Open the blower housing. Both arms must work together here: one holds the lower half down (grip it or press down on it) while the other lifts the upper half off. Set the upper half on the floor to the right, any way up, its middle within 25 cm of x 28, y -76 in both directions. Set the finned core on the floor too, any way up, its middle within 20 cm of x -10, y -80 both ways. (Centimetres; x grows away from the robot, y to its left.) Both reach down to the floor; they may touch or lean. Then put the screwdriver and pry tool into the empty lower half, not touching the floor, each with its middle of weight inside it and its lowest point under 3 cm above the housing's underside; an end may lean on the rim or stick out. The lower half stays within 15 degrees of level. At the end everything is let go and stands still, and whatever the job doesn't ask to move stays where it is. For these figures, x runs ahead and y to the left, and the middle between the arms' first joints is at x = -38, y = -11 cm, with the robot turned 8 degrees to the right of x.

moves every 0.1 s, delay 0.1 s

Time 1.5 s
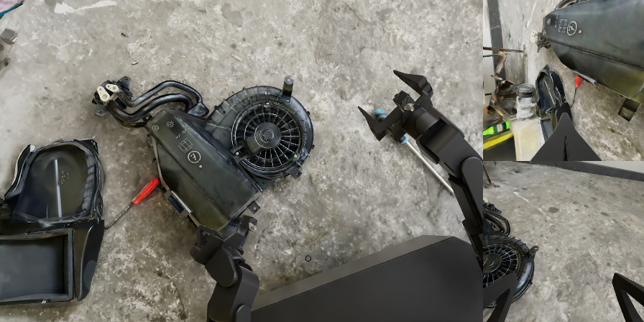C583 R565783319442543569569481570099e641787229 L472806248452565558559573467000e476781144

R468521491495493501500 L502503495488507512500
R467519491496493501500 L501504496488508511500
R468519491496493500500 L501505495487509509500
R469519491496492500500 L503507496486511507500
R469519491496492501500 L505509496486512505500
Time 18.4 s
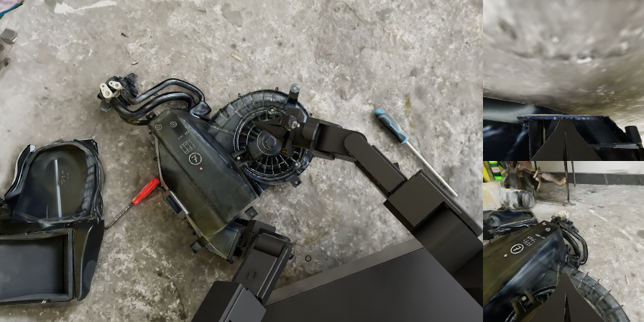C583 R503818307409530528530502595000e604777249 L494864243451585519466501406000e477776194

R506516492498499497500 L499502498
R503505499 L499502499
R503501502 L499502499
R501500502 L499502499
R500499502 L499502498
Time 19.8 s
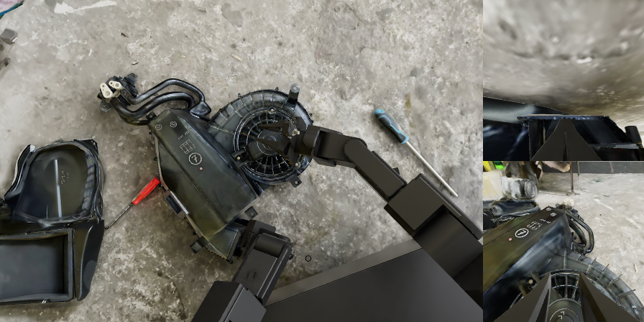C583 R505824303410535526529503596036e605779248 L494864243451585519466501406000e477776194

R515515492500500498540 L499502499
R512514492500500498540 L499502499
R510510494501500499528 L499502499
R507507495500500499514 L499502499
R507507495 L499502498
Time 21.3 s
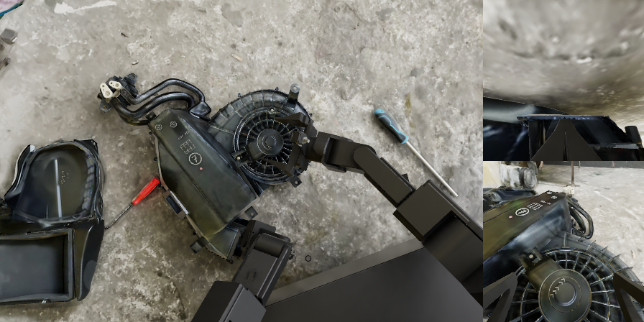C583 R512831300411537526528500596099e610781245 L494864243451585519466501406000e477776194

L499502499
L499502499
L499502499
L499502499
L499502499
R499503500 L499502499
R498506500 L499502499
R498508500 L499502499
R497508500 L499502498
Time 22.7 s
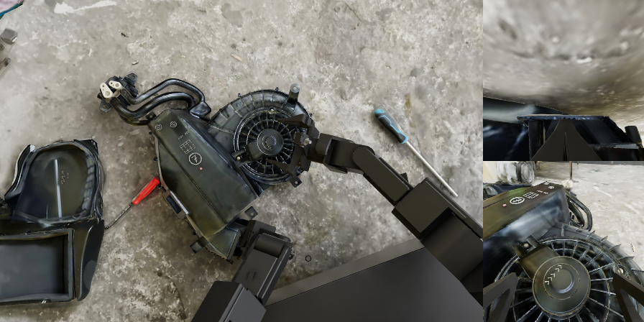C583 R514836301411538527529500596099e609780246 L494864243451585519466501406000e477776194

R490502501 L499502499
R490502502 L499502499
R490502501 L499502499
R491501500 L499502498
R492501500 L499502498
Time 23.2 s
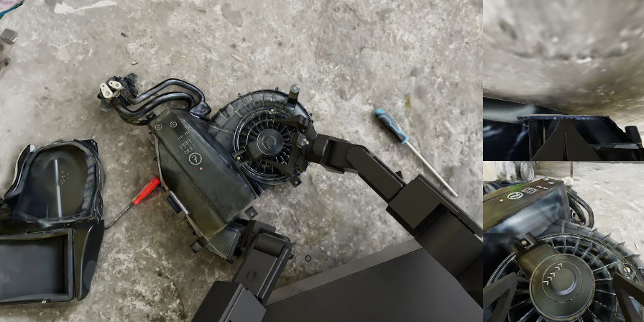C583 R513839301411538527529500596099e605778249 L494864243451585519466501406000e477776194

R492500500 L499502499
R491500500 L499502499
R491499500 L499502499
R491500501 L499502499
R491500500 L499502499
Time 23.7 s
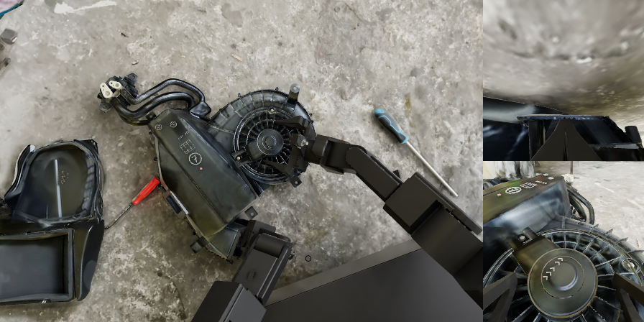C583 R513842301411538527529500596099e603776250 L494864243451585519466501406000e477776194

R492501500 L499502498
R492501499 L499502498
R492503499 L499502499
R500500500500500500500 L499502499
R500500500 L499502499
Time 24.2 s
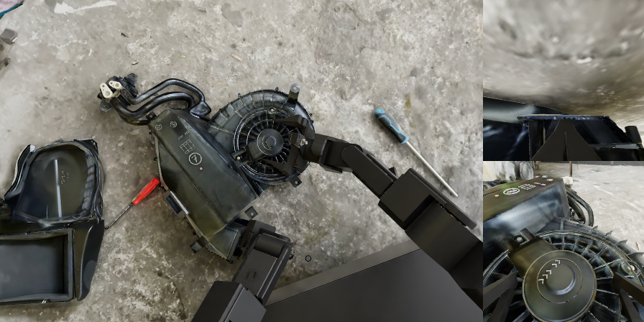C583 R512842302411537527529499596099e599774252 L494864243451585519466501406000e477776194

L499502499
L499502499
L499502498
R499501501499500500486 L499502498
R496500500499500499486 L499502499
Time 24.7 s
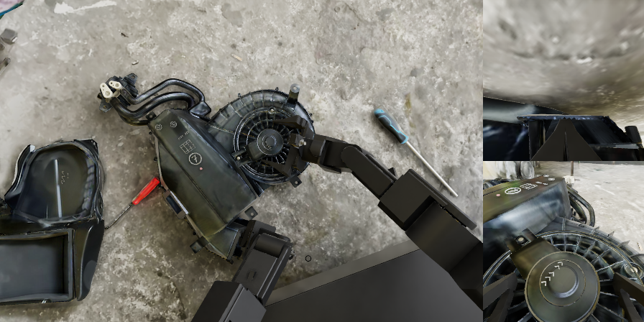C583 R512842301411536527529499596097e600774252 L494864243451585519466501406000e477776194

R496499500499500498460 L499502499
R496499498499500500460 L499502499
R496499498500500501460 L499502498
R497499500500501500460 L499502499
R499500501500501499460 L499502499
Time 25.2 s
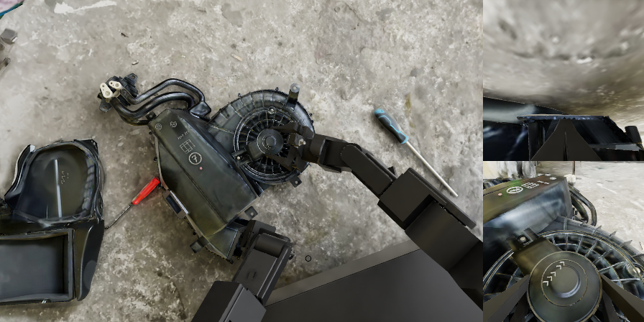C583 R511842301411538526528500596065e599773252 L494864243451585519466501406000e477776194

R498499500500501500460 L499502499
R497500500 L499502498
R497500500 L499502498
R498500500 L499502499
L499502499
R496495503500501501490 L499502499
R493490506501501502490 L499502498
R491486508501501503490 L499502498
R489483510501501504490 L499502499
R487478512501501505490 L499502499
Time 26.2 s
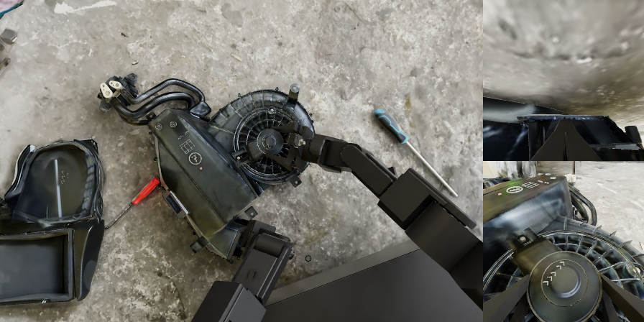C583 R511842301411538526528500596065e599773252 L494864243451585519466501406000e477776194

R485475514501501505490 L499502499
R485472514502501505490 L499502499
R485468514502501505490 L499502498
R485468513503501506490 L499502498
R485469513505500507490 L499502499
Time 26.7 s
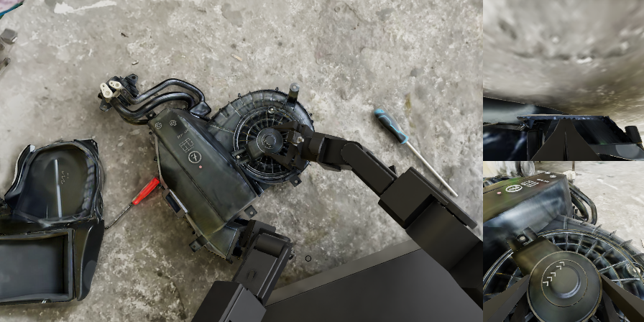C583 R511842301412540525528502596065e600774252 L494864243451585519466501406000e477776194

R484469514505500507490 L499502499
R485469514504500507490 L499502499
R485469514504500507490 L499502499
R484469514504500507490 L499502499
R486470514504500507490 L499502499
R487474513504500506490 L499502498
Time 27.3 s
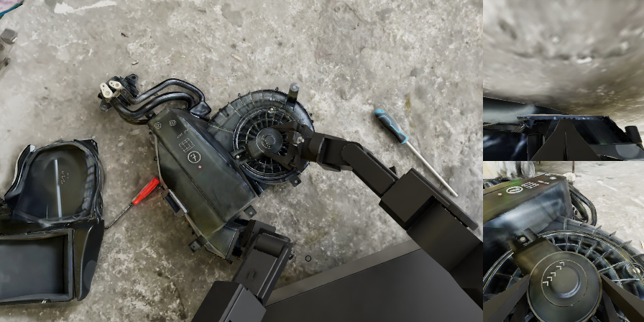C583 R511841302411539525528502596065e600774252 L494864243451585519466501406000e477776194

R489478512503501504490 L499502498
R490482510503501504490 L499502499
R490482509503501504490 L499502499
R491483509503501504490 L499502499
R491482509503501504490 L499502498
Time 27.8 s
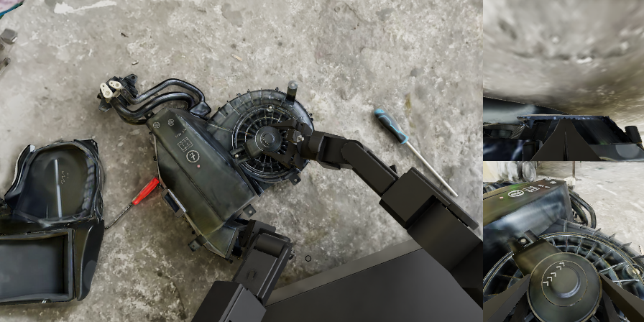C583 R510839302411538525527501596065e601774252 L494864243451585519466501406000e477776194

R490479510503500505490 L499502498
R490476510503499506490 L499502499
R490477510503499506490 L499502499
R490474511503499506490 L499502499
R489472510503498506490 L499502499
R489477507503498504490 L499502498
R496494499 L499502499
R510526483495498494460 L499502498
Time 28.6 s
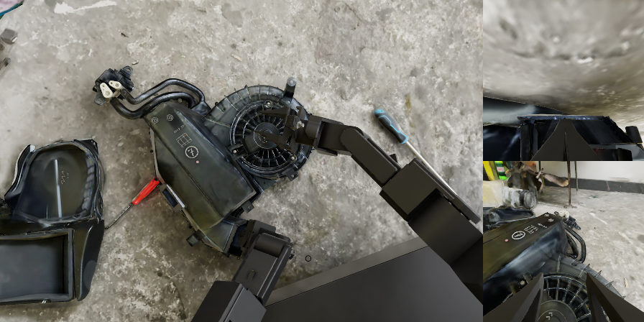C583 R504820310406524526526496596034e601771255 L494864243451585519466501406000e477776194

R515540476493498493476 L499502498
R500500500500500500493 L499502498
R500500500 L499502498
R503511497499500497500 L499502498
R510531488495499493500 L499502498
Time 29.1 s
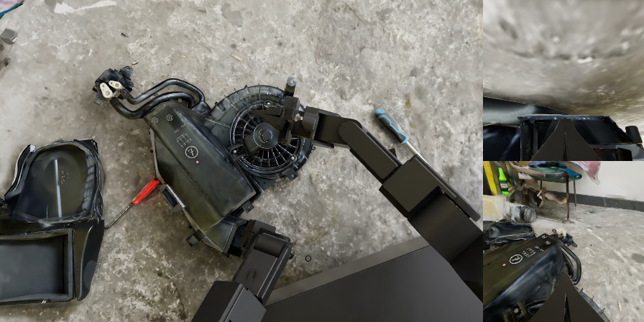C583 R501811313405516526526494596000e600770256 L494864243451585519466501406000e477776194

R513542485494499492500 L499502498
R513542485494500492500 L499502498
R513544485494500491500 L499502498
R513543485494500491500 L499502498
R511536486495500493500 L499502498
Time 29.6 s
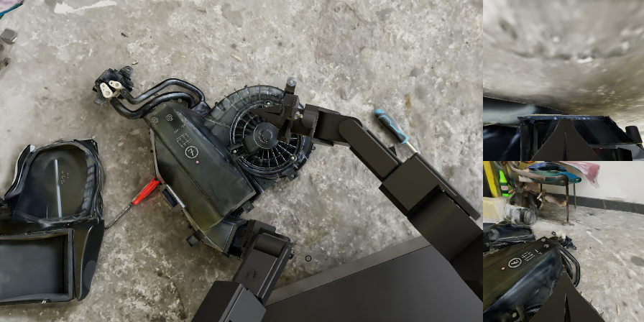C583 R500810313405516526526494597000e600769257 L494864243451585519466501406000e477776194

R507525489496500496500 L499502499
R503512495499499497500 L499502498
R501502499 L499502498
L499502499
R499498500 L499502498
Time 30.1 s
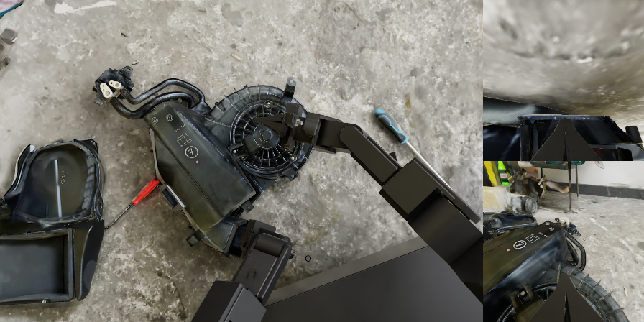C583 R503818310406522525525497597000e601771255 L494864243451585519466501406000e477776194

L499502499
R503504498499502499540 L499502498
R506510495498504497540 L499502498
R509514492497505497540 L499502498
R512515494497506497540 L499502498
R512512498497507497540 L499502498
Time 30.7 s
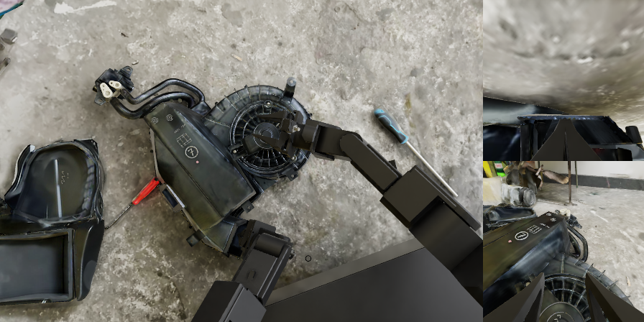C583 R504823307408528528528497596049e602775251 L494864243451585519466501406000e477776194

R512510498497506497540 L499502499
R510509497498505498528 L499502498
R510509498498505498514 L499502498
R510508499498505498500 L499502498
R507503501499503500500 L499502499
